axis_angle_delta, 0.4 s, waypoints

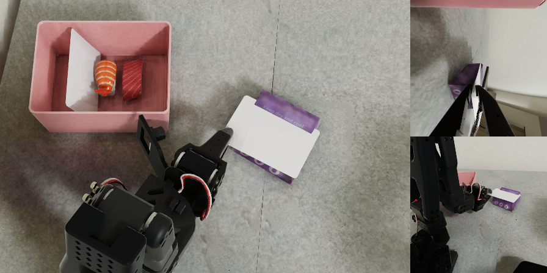R 218 -97 55, 87 -38 -31, 29 -12 95, 2. Camera -24 -98 675, 35 3 -94, 10 -100 0

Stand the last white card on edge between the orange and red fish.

position: -0.2 0.0 0.7; rotation: -0.40 -0.92 0.01 4.3; gripper: 0.0
